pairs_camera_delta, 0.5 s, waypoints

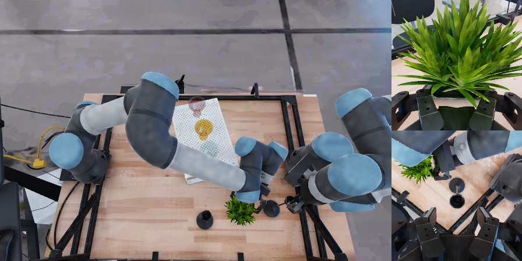R 311 202 704, 2 42 91, 75 -61 27, 61. L 176 317 928, -46 86 21, -83 -50 25, 56. Camera 1031, -1 -42 -91

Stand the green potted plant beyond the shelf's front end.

R: rotation rx=+0.0 ry=+0.1 rz=+0.0 grip=+1 | L: position x=-1 y=+3 z=+7 rotation rx=+0.0 ry=-0.3 rz=+0.3 grip=-40
